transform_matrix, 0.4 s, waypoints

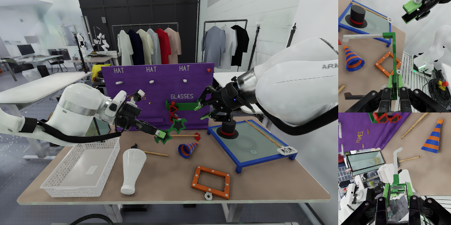R 404 -119 291, 46 61 -65, -32 -56 -76, 30. L 374 27 220, -8 -88 -47, -85 -18 49, 7. Camera -74 -17 558, 88 2 -48, 1 -100 -4
right matrix: 0.829 -0.322 0.457 0.404 -0.556 -0.564 0.611 -0.119 0.061 -0.761 -0.646 0.291; gripper: 0.030
left matrix: 0.515 -0.854 -0.078 0.374 -0.438 -0.184 -0.880 0.027 0.737 0.487 -0.469 0.220; gripper: 0.007

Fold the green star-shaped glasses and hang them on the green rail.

right matrix: 0.835 -0.323 0.445 0.402 -0.549 -0.553 0.627 -0.117 0.043 -0.768 -0.639 0.291
left matrix: 0.515 -0.854 -0.074 0.377 -0.433 -0.184 -0.882 0.018 0.740 0.486 -0.464 0.219; gripper: 0.000
